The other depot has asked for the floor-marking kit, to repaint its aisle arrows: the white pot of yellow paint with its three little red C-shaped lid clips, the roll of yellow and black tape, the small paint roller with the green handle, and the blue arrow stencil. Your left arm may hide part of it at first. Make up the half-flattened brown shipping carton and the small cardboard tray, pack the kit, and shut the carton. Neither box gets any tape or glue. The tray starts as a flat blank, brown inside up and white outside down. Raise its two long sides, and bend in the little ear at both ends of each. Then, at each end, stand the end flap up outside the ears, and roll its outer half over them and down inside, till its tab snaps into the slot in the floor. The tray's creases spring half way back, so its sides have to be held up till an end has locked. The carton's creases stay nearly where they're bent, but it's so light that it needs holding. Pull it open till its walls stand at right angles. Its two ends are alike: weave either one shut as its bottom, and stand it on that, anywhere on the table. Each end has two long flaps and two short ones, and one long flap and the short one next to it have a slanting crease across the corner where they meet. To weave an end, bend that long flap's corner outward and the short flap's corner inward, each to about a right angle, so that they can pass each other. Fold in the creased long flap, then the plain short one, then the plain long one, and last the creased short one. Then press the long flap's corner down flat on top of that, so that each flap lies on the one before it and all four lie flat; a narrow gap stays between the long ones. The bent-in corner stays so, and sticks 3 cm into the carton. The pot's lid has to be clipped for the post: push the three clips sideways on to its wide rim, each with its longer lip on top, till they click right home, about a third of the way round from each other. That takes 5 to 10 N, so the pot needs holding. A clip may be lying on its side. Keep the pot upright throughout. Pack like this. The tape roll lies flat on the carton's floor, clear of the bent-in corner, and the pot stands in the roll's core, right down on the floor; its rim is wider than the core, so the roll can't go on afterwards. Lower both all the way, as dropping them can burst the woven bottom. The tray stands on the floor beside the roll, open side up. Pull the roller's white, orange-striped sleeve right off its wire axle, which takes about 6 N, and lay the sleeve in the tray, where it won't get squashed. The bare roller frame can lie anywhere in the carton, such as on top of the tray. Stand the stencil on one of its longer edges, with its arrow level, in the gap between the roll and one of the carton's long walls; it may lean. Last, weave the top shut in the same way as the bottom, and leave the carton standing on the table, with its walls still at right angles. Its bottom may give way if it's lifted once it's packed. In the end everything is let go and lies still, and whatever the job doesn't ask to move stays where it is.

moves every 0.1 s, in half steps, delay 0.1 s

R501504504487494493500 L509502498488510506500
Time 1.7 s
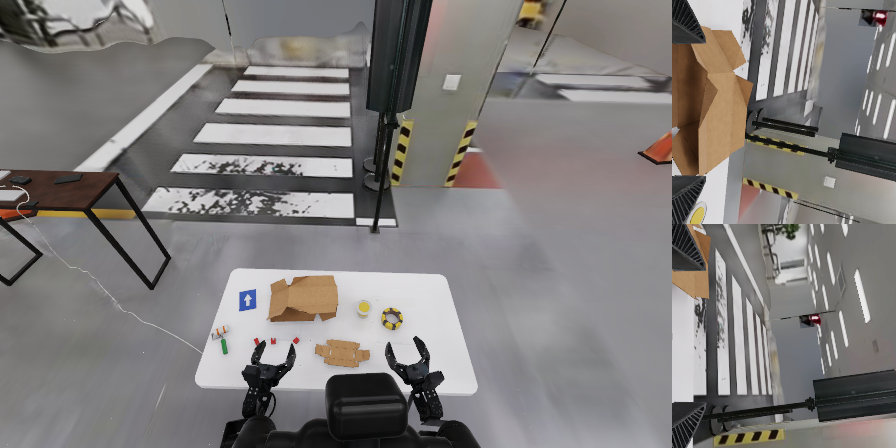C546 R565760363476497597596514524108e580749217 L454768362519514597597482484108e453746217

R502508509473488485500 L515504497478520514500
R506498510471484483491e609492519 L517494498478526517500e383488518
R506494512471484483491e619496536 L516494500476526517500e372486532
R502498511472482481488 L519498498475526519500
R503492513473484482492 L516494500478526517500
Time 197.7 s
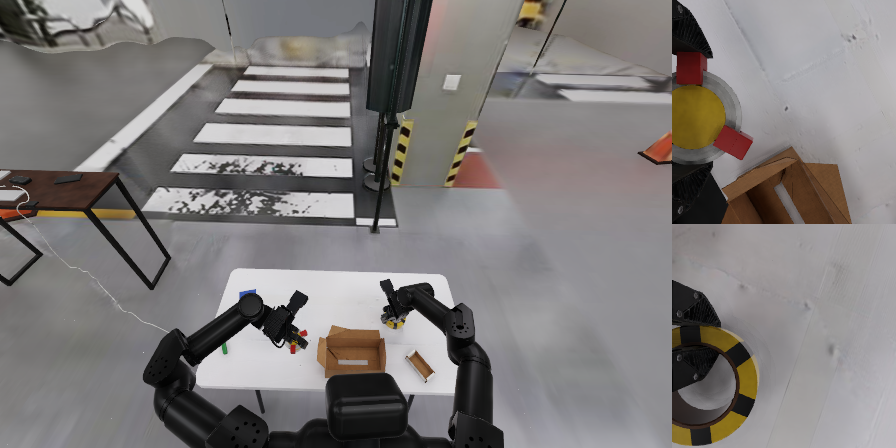C546 R567811402497598520597498525021e600708330 L466771361510598518587500450091e400705308

R482380496509526504490
R486384497509526504490e556488472
R478398487507522504490e545498473
R467412474505520505490
R458438460502512502490
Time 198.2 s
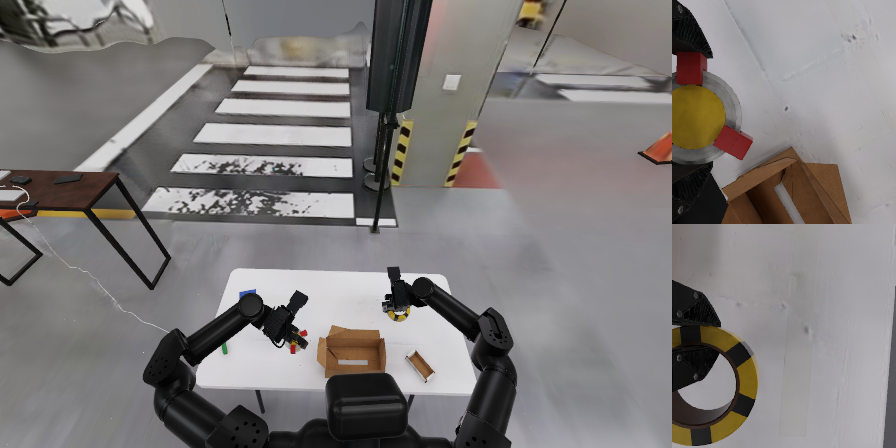C546 R564785398501597525600499502021e614704324 L466771361510598518587500450091e400705308

R455456453500508502490
R462472460
R465484457
R460488450498500500490
R448492439496498501490
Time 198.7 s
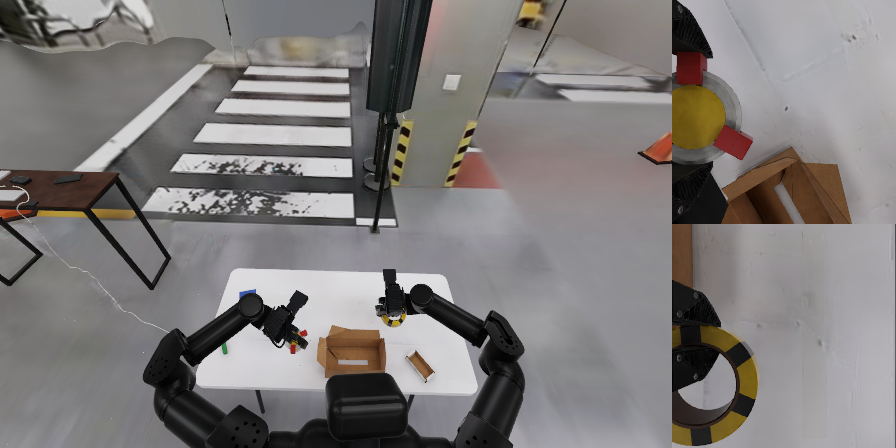C546 R554779387502597524600499498021e618704322 L466771361510598518587500450091e400705308

R467494464
R467494464498498502490
R461494454496500501490e497486505
R448494439e494484507
R468494462
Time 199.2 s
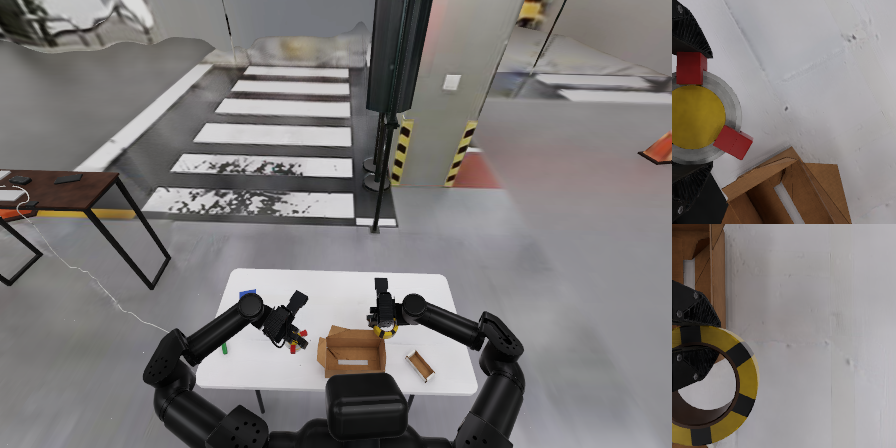C546 R545778376500598521600500498021e617704322 L466771361510598518587500450091e400705308

R468496460498498500490
R462496452496500499490
R450498441494496501490e484484515
R466500459e489472514
R478502472
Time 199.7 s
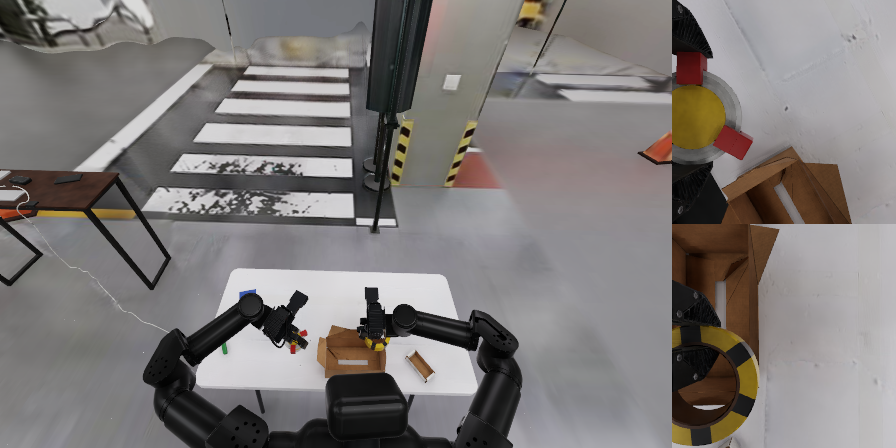C546 R536777365500598518600500499021e615703324 L466771361510598518587500450091e400705308

R477506474
R473508473
R479508477e487478513
R484506482e487468513
R491500488
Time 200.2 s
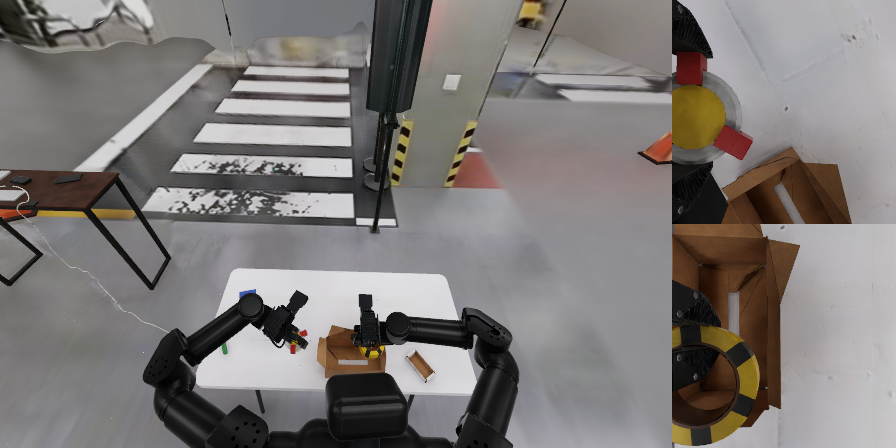C546 R531779359500598518600500499021e612700326 L466771361510598518587500450091e400705308

R490502490
R489504487
R489504487e488478509
R491504488e488472509
R495498495
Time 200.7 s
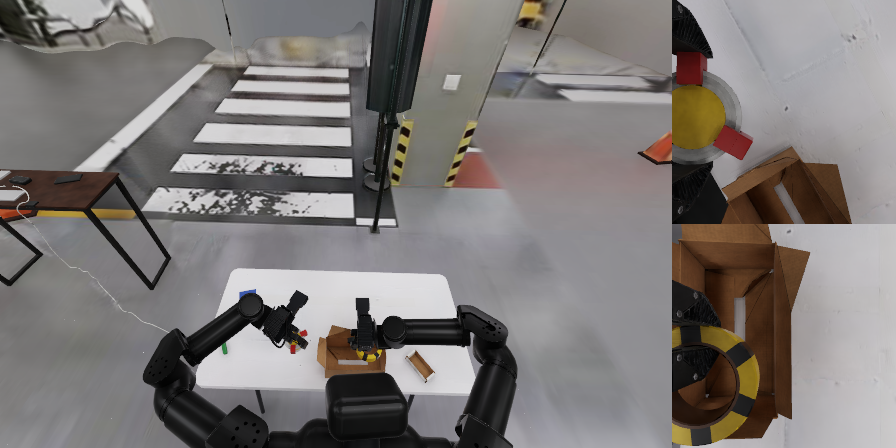C546 R528780357500598518600500499021e610697328 L466771361510598518587500450091e400705308

hold
hold
hold
R500528500
R502560500
R507556497
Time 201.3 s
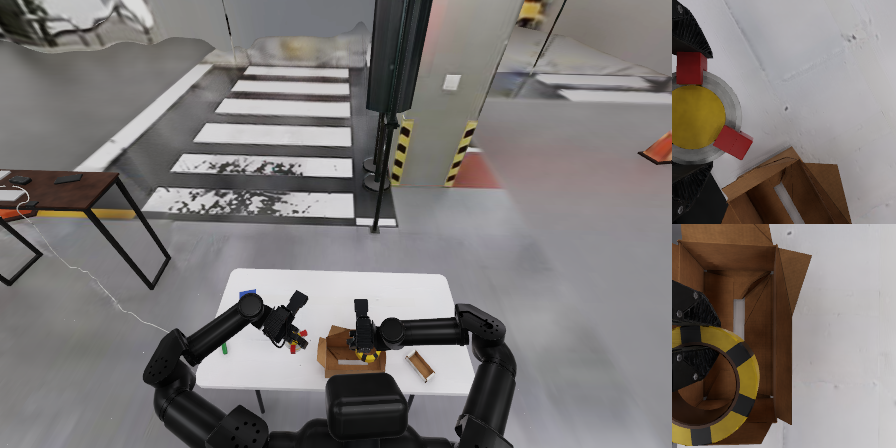C546 R528785357500598519600500500021e609697328 L466771361510598518587500450091e400705308

R505556497
R502564502
R503562497
R502560498
R502566502
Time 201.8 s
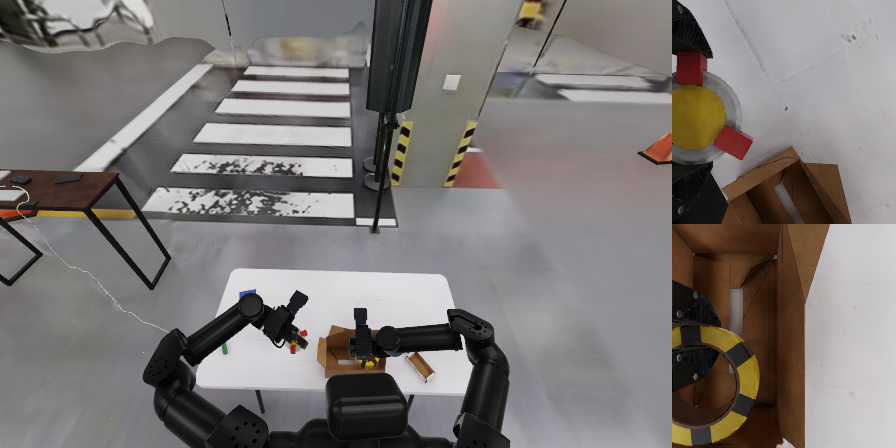C546 R528799357500598519600500500021e606704329 L466771361510598518587500450091e400705308

R504562499
R504560499
R502558500
R503556497
R502530498
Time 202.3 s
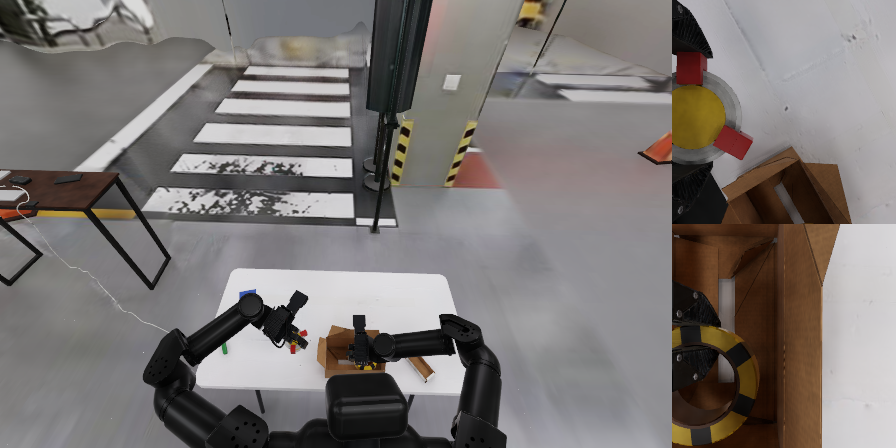C546 R528814356500598518600500499021e603710329 L466771361510598518587500450091e400705308

R502524500
R501526504
R502530500
R502518500
R502514500
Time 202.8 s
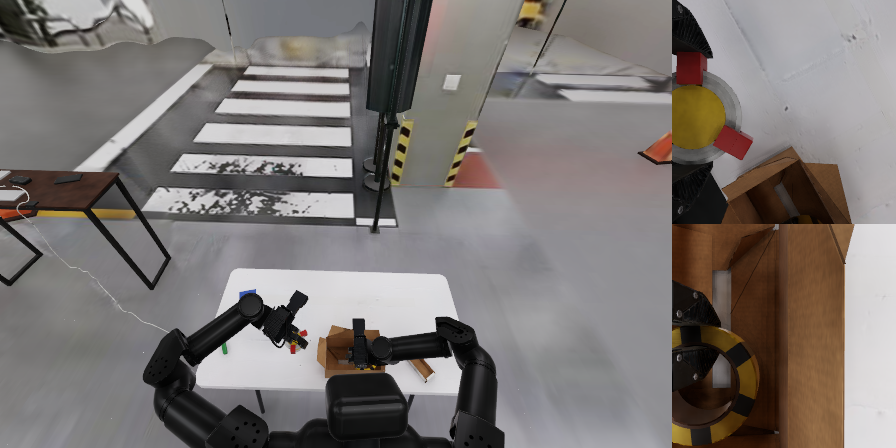C546 R529819357500598518600500499021e601714328 L466771361510598518587500450091e400705308

R500514502
R500518500
R502518500e499518494
R502516500
R502512500
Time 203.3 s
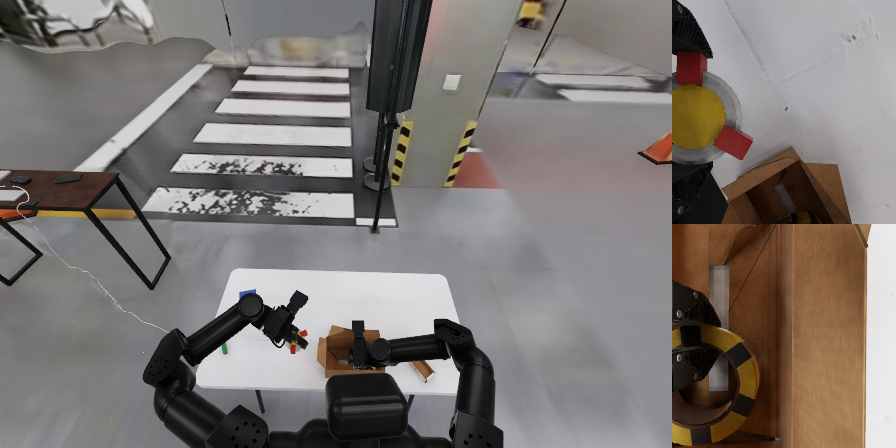C546 R529823356500598518600500499021e600716328 L466771361510598518587500450091e400705308

R502506502
R502504502
hold
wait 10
R502502502500502500514
R502502502500502500512
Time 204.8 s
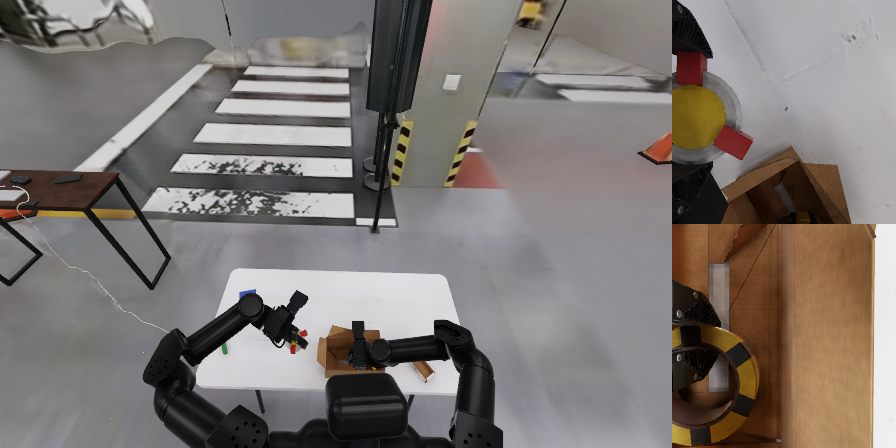C546 R529824356501598518600500499022e600717328 L466771361510598518587500450091e400705308

R502502502500500500510
hold
hold
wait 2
R500470500
R500440500
